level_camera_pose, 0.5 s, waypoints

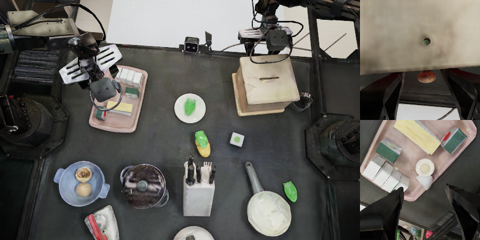R -205 638 304, 3 100 -1, -86 2 -50, 56. L 264 696 401, 5 87 -50, -100 0 -9, 48. Camera 748, 2 96 29, 100 -2 0
R449659326503600499414502450056 L566674350505587450400500491048

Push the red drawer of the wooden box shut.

R448662326500600498414499450056 L565663356504591459400500491047
